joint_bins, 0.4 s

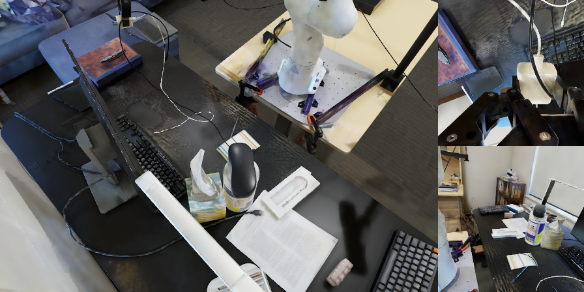R joints -8 4 -39 -108 9 122 -22, 444 -440 403, 18 -9 -98, 47 88 1, 42. Camera 860 320 951, -40 -35 -85, -66 75 0

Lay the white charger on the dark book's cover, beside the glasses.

108 161 128 156 154 128 123 7
